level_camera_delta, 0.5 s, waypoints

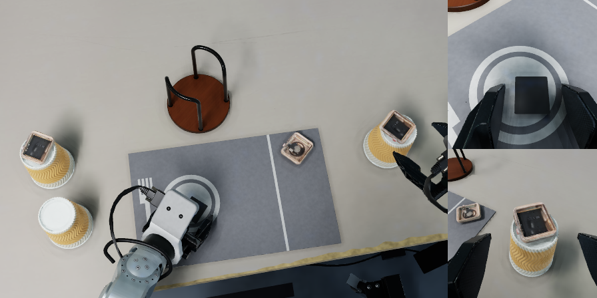R 278 825 279, -53 45 72, 81 1 59, 71. L -46 926 203, 43 61 66, 84 -1 -54, 50. Camera 938, 0 95 31, 100 0 0

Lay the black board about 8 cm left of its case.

R500500500500500500499 L500503499499501500458
